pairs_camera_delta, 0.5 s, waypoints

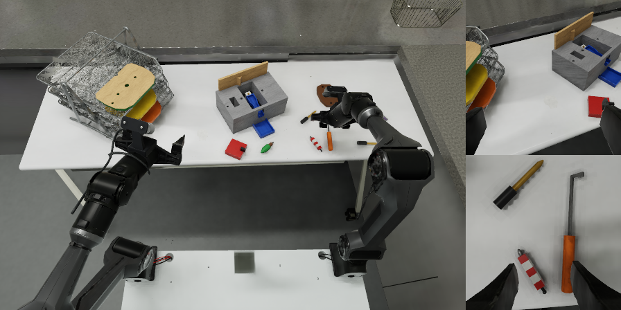R 324 -105 969, -1 16 99, 100 4 1, 44. L -177 -47 714, 24 -52 82, 96 27 -11, 100. Camera 895, 1 -49 -87

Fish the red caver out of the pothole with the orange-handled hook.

R: position x=+23 y=+28 z=+19 rotation rx=-3.9 ry=+1.9 rz=+2.3 grip=+1 | L: position x=+0 y=+0 z=+0 rotation rx=+0.0 ry=+0.0 rz=+0.1
